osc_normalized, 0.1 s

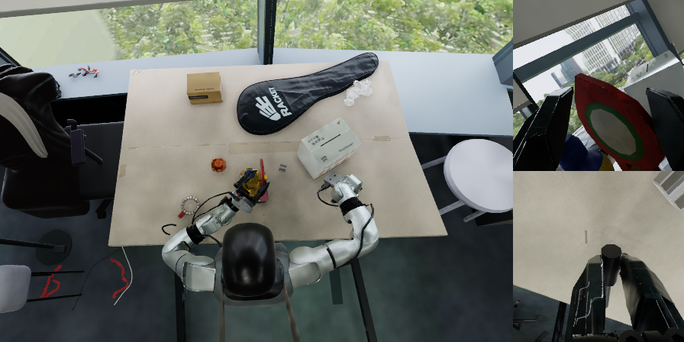R 218 -334 43, -11 -7 -99, 59 -81 0, 13. L 275 -40 192, 57 -75 33, -54 -65 -54, 54. Camera 3 -15 1039, 33 -2 -94, -6 -100 0

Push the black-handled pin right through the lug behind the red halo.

[0.000, 0.002, 0.016, 0.000, 0.000, 0.000, 1.00, 0.000, 0.000, 0.000, 0.000, 0.000, 0.000, -0.31]
